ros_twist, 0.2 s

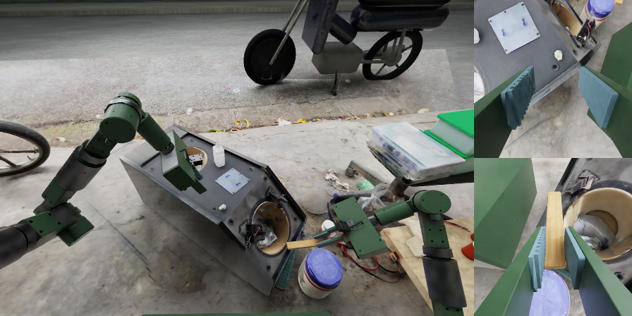R 420 -255 322, -9 82 -56, 99 11 0, 19. L 527 104 469, 7 -38 -92, -95 -31 5, 45. Base. Camera 140 -3 933, 73 -1 -69, -1 -100 0

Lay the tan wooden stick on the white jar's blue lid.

right_twist: {linear: {x: -0.019, y: -0.227, z: -0.169}, angular: {x: 0.04, y: 0.03, z: 0.35}}
right_gripper: {position: 0.007}
left_twist: {linear: {x: 0.005, y: -0.125, z: -0.119}, angular: {x: 0.31, y: 0.03, z: 0.77}}
left_gripper: {position: 0.046}
cmd_vel: {linear: {x: 0.000, y: 0.000}, angular: {z: 0.00}}
